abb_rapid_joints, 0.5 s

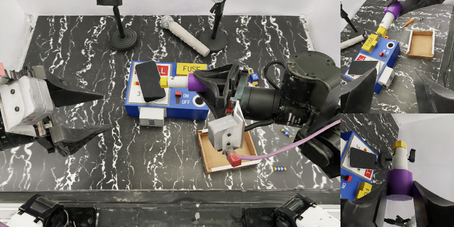R joints 32 57 56 -17 -38 -81, 244 -58 324, 30 92 -26, 39 13 91, 36. L joints -23 43 64 -36 42 20, 166 120 364, 39 -90 -18, -92 -36 -18, 53. Camera -2 1 717, 42 0 -91, 0 -100 0
T_ROB_R: MoveAbsJ [32.1,57.4,56.0,-16.9,-38.1,-81.2], vmax, fine, tool0;
T_ROB_R: g_MoveTo 35.8;
T_ROB_L: MoveAbsJ [-23.1,42.8,63.8,-35.9,42.5,20.1], vmax, fine, tool0;
T_ROB_L: g_MoveTo 52.9;

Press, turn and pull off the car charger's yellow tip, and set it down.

T_ROB_R: MoveAbsJ [35.0,55.9,29.7,44.1,-57.0,-72.3], vmax, fine, tool0;
T_ROB_R: g_MoveTo 0.0;
T_ROB_L: MoveAbsJ [-34.0,43.4,60.8,-28.9,39.6,22.5], vmax, fine, tool0;
T_ROB_L: g_MoveTo 52.2;
